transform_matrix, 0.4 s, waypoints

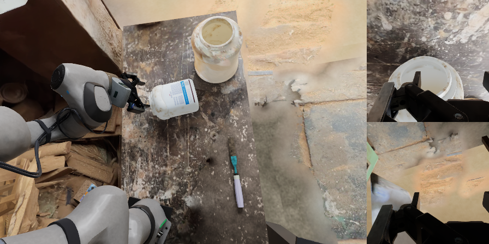R 349 -361 408, 47 -1 -88, 1 100 0, 88. L 444 408 84, 26 -34 -90, 90 43 10, 88. Camera 199 99 855, 21 18 -96, 23 -97 -13
right matrix: -0.884 0.010 0.467 0.349 0.008 1.000 -0.007 -0.361 -0.467 -0.003 -0.884 0.408; gripper: 0.088
left matrix: -0.354 0.897 0.265 0.444 0.838 0.430 -0.337 0.408 -0.416 0.102 -0.904 0.084; gripper: 0.088

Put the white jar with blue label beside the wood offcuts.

left matrix: -0.357 0.894 0.269 0.447 0.833 0.435 -0.341 0.403 -0.422 0.102 -0.901 0.073
